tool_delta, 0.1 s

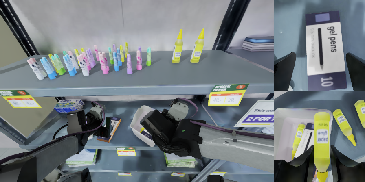R 123 411 321, 29 38 88, 90 21 -39, 27. L -199 496 379, 32 48 82, 93 -1 -36, 86. Camera 557, -2 57 82, 100 3 0

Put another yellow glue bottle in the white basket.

R491478496494501501489 L500500500500500500501
